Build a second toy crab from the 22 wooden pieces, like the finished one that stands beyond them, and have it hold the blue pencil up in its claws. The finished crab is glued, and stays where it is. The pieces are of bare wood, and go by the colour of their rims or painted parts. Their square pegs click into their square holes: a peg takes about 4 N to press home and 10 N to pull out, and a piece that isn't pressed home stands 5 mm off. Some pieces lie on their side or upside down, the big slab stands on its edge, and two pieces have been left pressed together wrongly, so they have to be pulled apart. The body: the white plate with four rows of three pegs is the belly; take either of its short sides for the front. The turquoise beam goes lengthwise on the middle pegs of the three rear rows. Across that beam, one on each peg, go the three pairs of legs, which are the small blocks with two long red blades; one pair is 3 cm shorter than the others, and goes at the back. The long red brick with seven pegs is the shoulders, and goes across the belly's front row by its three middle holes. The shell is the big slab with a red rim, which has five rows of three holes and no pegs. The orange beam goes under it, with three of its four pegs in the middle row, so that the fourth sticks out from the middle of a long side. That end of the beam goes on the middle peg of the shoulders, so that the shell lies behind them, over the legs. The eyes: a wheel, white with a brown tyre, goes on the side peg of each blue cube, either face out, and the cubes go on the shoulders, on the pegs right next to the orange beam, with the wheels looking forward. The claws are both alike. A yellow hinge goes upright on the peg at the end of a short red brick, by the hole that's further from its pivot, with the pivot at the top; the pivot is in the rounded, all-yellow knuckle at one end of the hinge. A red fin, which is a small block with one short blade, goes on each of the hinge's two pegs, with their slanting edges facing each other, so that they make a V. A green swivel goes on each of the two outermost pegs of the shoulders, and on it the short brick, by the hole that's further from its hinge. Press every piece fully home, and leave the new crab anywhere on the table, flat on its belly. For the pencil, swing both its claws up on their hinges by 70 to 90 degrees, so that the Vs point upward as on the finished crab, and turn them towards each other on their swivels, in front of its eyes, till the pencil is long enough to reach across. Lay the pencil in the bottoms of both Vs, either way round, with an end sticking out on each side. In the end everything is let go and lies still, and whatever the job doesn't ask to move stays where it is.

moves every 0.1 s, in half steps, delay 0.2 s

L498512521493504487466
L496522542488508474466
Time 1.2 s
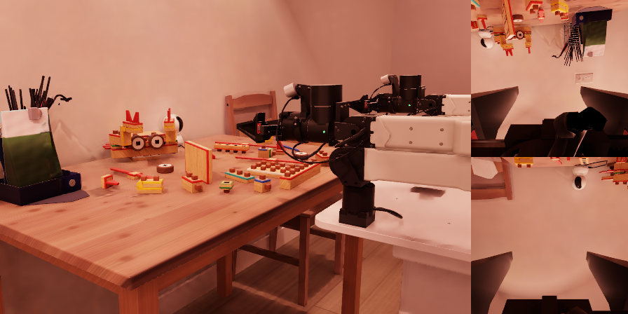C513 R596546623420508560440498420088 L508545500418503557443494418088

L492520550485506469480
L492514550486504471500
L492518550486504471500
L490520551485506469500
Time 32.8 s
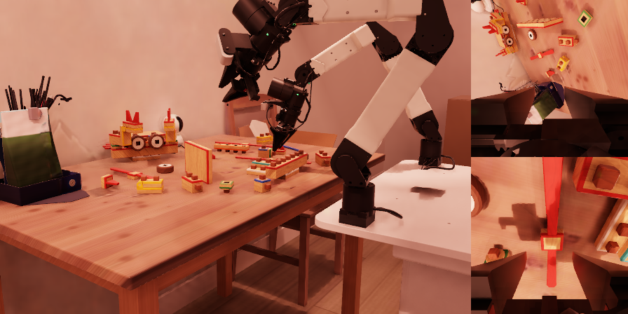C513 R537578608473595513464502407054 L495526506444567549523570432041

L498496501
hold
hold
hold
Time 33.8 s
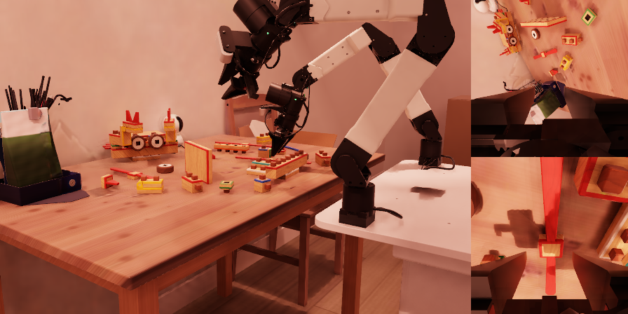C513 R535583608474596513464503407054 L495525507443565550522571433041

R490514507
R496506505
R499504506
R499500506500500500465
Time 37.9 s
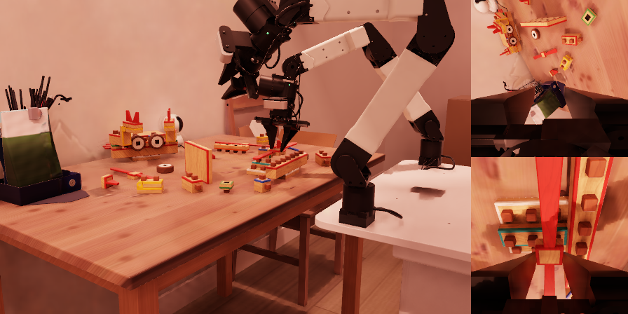C513 R533573581483596477585503447031 L495525507443565550522571433041

R502500489
R503500490
R503498490
R502498489
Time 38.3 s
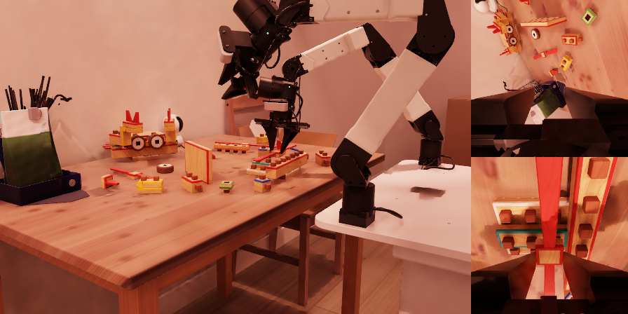C513 R533574581483596476586503448031 L495525507443565550522571433041

R501498492
R500498497
R500500500
hold
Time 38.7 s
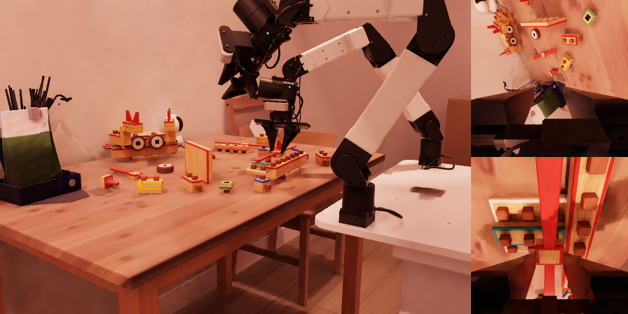C513 R533574580483595475586502449031 L495525507443565550522571433041

hold
R502502496
R503506493
R503508493
R499506496
R499504498
R500504497
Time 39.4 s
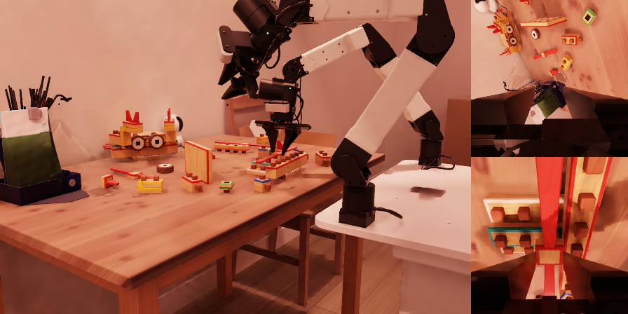C513 R534575579484595475586501450031 L495525507443565550522571433041

R500504497
R499504498
hold
R497504500
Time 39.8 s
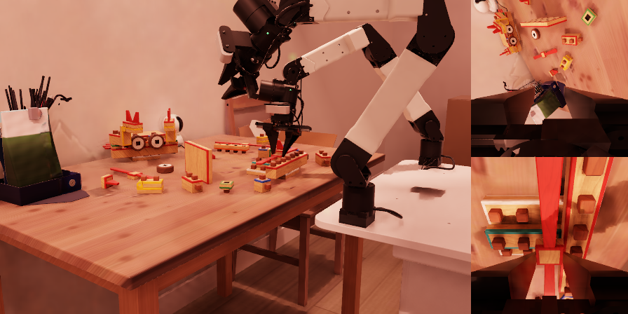C513 R534576579484595475587501450031 L495525507443565550522571433041

R497506500
R497508500
R500508500
R500510500
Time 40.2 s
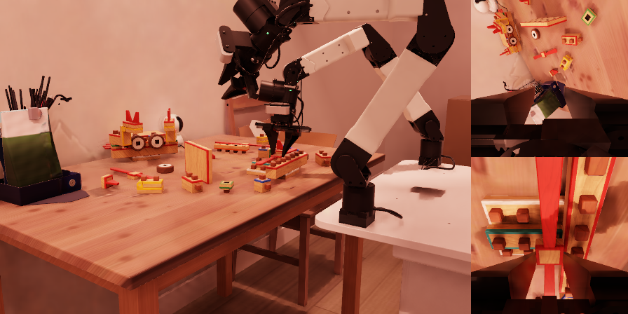C513 R534577579483595474587502450031 L495525507443565550522571433041

R498506501
hold
hold
hold
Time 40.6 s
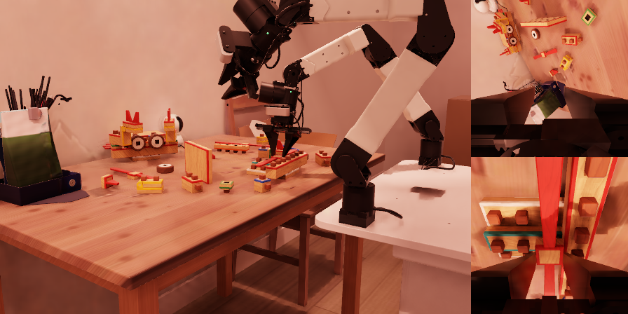C513 R534578579483595474586502450031 L495525507443565550522571433041

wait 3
R498500501
R498496501
R500498500501500502514
R500498500501500502509
R500498500500498500505
R504498499
R506498498
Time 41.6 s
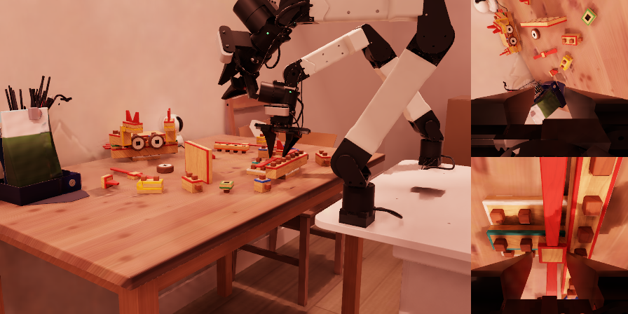C513 R533578579482595475586503449040 L495525507443565550522571433041

R504498499
R502484499
R502470496
R499476496
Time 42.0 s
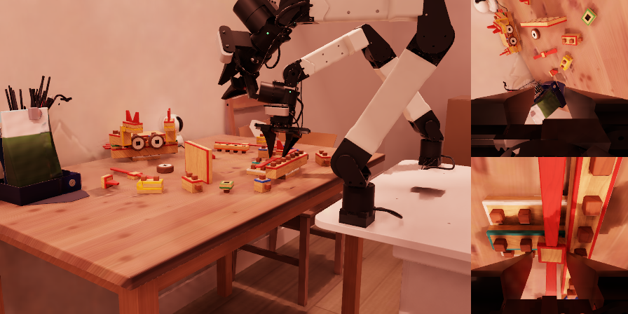C513 R534577579483595475586502449040 L495525507443565550522571433041

R499484498
R499490498501500502470
R497492500500500503470
R497492500500500503484
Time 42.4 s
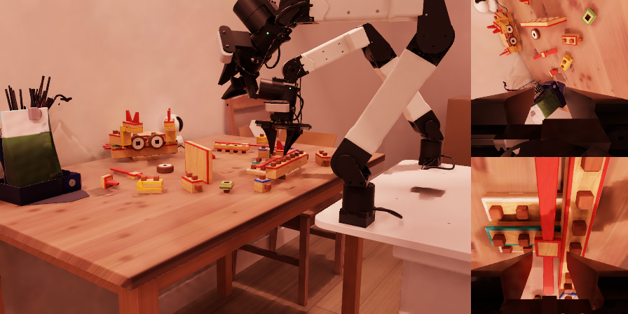C513 R534575578484595475586501450033 L495525507443565550522571433041

R497492500
R497494500
R497496500
hold
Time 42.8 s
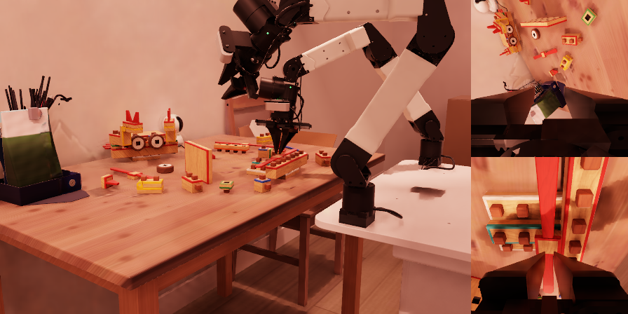C513 R534574578484595475587501450010 L495525507443565550522571433041

R497506500
R497512500
R501516502
R506516501502500496500
R507516503
